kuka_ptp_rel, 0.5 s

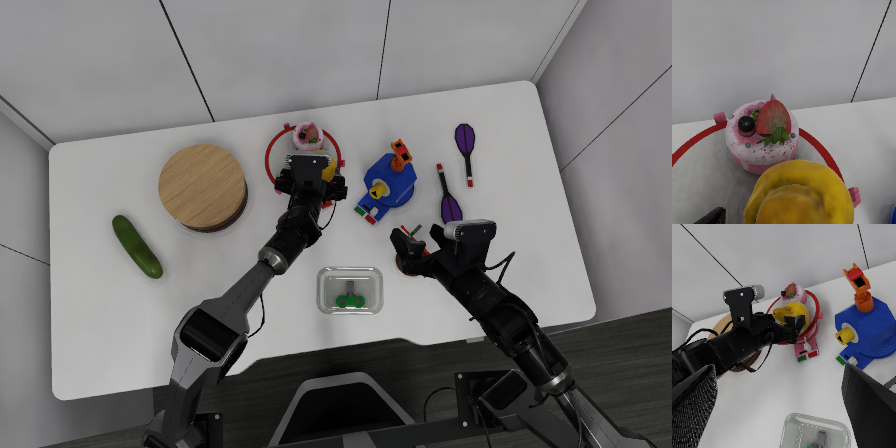R joints 33 58 -58 -7 36 42, 280 -160 358, 77 39 -51, 11 -86 -50, 74. L joints -40 124 -97 47 26 -59, 495 -12 137, 72 -21 -66, -28 -96 0, 78. Camera 65 2 1257, 27 -3 -96, -13 -99 0

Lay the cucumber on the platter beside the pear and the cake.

R: GRIP(75.5)
L: PTP_REL {A1 -0.29, A2 -1.29, A3 0.67, A4 -0.68, A5 0.68, A6 0.66}
L: GRIP(79.4)
